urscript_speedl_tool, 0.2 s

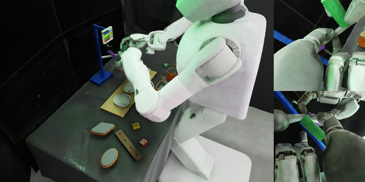R -81 665 1073, -70 47 -53, 66 16 -73, 41, tips -47 -72 200, -45 -122 199, -24 -79 95, -4 -81 90, 15 -87 80. L -118 684 1055, -14 -2 99, -13 99 0, 5, tips -39 89 191, -40 103 191, -25 78 98, -4 80 93, 15 85 83. Camera 870, -1 68 73, 100 2 0

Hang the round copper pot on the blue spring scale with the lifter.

speedl(in_tool([-0.004, 0.002, 0.018, 0.00, 0.00, 0.00]), a=5) # right
rq_move(255) # right
set_thumb([0.028, -0.057, -0.018]) # right
set_index([0.022, 0.066, -0.019]) # right
set_middle([0.000, 0.000, 0.000]) # right
set_ring([0.000, 0.000, 0.000]) # right
set_little([0.000, 0.000, 0.000]) # right
speedl(in_tool([0.003, 0.002, 0.000, 0.00, 0.00, 0.00]), a=5) # left
rq_move(255) # left
set_thumb([0.000, 0.000, 0.000]) # left
set_index([0.000, 0.000, 0.000]) # left
set_middle([0.000, 0.000, 0.000]) # left
set_ring([0.000, 0.000, 0.000]) # left
set_little([0.000, 0.000, 0.000]) # left
